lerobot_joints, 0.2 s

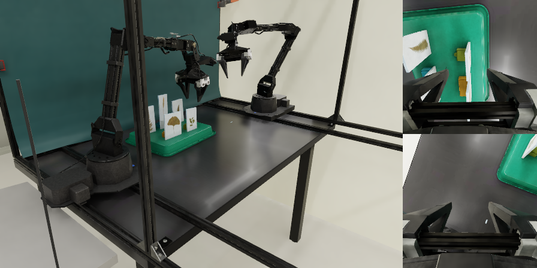R joints -24 -30 30 27 78 -49, 16 -205 263, -33 36 -87, 90 41 -17, 60. L joints 9 18 -11 0 75 11, 79 -5 186, 2 -13 -99, -100 2 -3, 61. Camera -745 899 493, 61 -71 -36, -76 -65 0
{"right_j1.pos": -24.5, "right_j2.pos": -29.5, "right_j3.pos": 30.3, "right_j4.pos": 27.4, "right_j5.pos": 78.4, "right_j6.pos": -49.4, "right_grip.pos": 99, "left_j1.pos": 9.4, "left_j2.pos": 18.2, "left_j3.pos": -11.4, "left_j4.pos": 0.1, "left_j5.pos": 75.4, "left_j6.pos": 10.7, "left_grip.pos": 100}

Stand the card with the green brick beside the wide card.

{"right_j1.pos": -24.5, "right_j2.pos": -29.5, "right_j3.pos": 30.3, "right_j4.pos": 27.4, "right_j5.pos": 78.4, "right_j6.pos": -49.4, "right_grip.pos": 99, "left_j1.pos": 9.0, "left_j2.pos": 17.7, "left_j3.pos": -11.4, "left_j4.pos": 0.2, "left_j5.pos": 75.3, "left_j6.pos": 10.7, "left_grip.pos": 100}
